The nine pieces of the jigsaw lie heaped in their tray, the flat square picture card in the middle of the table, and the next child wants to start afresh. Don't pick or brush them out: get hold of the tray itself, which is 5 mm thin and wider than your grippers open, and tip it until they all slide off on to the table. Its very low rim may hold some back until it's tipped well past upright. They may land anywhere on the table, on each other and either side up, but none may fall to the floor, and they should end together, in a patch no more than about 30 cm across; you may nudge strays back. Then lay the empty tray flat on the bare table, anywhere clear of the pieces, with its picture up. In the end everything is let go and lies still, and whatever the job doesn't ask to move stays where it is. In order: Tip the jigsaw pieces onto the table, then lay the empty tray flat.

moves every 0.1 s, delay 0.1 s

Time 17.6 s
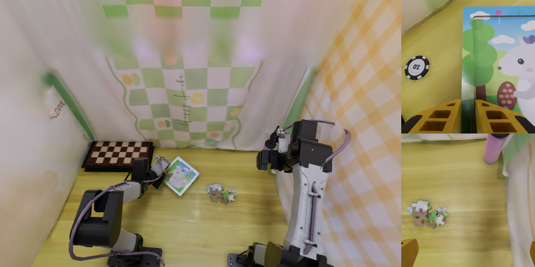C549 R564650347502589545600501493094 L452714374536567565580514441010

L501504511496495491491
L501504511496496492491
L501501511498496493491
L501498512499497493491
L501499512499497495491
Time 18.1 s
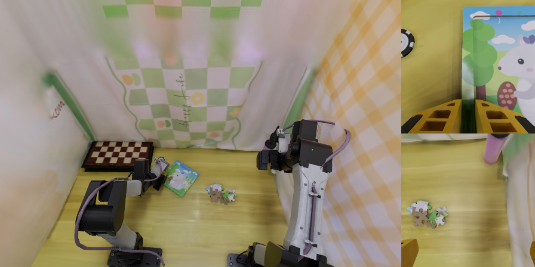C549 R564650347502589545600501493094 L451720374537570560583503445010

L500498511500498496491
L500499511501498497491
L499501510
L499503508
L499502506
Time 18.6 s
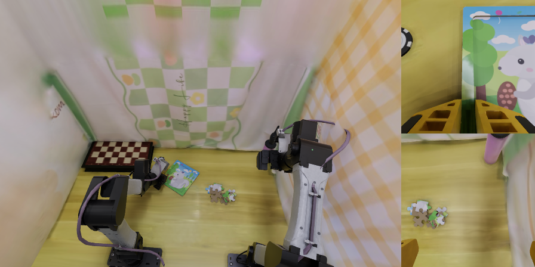C549 R564650347502589545600501493094 L451721376539569561584501445010

L499502505
L499502504
L499502504
L499502504
L499502504
L499502502
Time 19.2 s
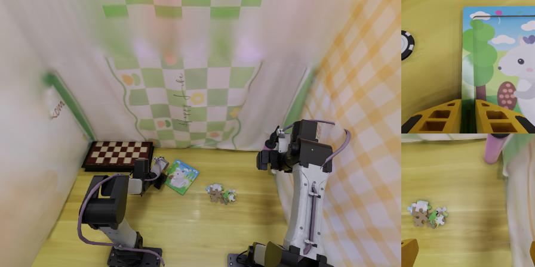C549 R564650347502589545600501493094 L451721377539569561584500446010

L499502501
L499502500
hold
L499502501499499500533
L499502501499499500533
L499501500499499500521
hold
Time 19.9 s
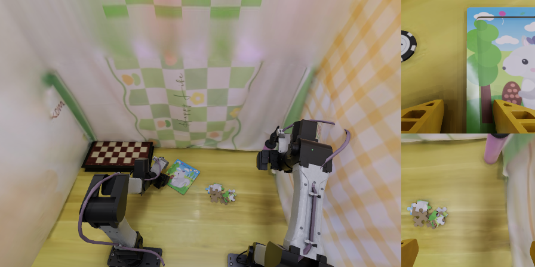C549 R564650347502589545600501493094 L451721377539568561584500446041

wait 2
L500488500
L500476500
L499456496
L498436499506500501500
L497420499511500501500
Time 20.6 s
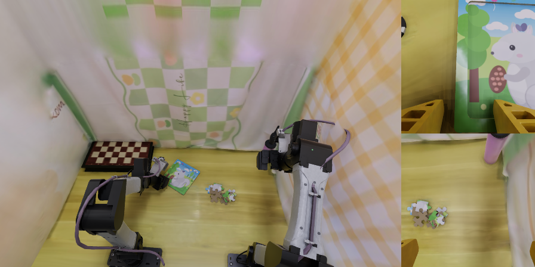C549 R564650347502589545600501493094 L451716371539575553585493447041

L495417495512501501500
L496441497511501501500
L498463505511502501500
L501481506507502501500
L501486504505502501500
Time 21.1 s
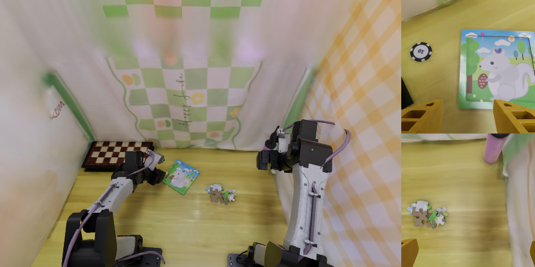C549 R564650347502589545600501493094 L449699369538572558585497448041

L502486504505502500500
L502485505506502500500
L501485505506502501500
L501485505506502501500
L502485505506502500500
L502485505506502500500
L501485505506502500500
L501485505506502500500
L502485505506502500500
L502485505506502500500
L502485505506502500500
L502485505506502500500
L502485505506502500500
L502486505506502500500
L502488505505502500500
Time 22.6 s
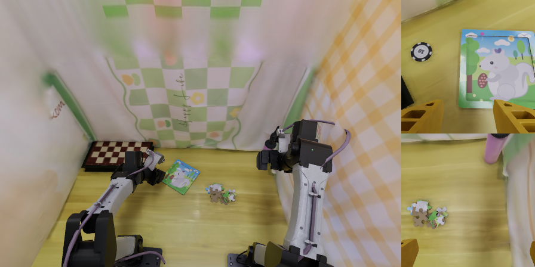C549 R564650347502589545600501493094 L450697369538571560585498448041

L501492503503501500500
L501495502
L501495502
L501495502
L501495502
L501495502
L501495502
L501496501
L500498501
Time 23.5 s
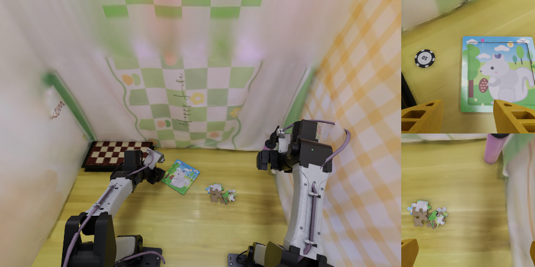C549 R564650347502589545600501493094 L450696370538569561585499447041

hold
hold
hold
hold
hold
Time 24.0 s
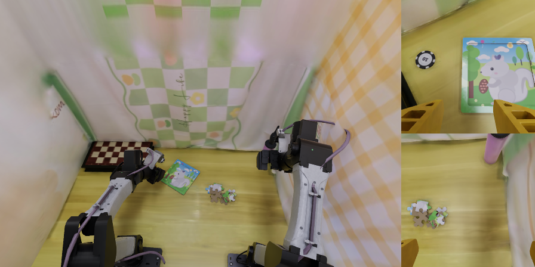C549 R564650347502589545600501493094 L450695370539569561585500447041

hold
hold
hold
hold
hold
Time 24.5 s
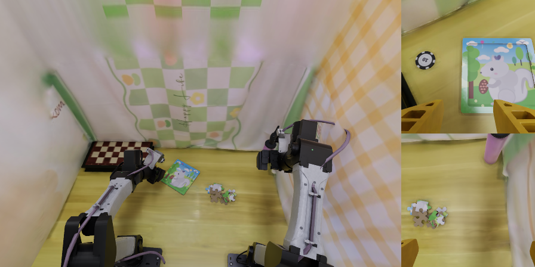C549 R564650347502589545600501493094 L450695370539569561585500447041

done
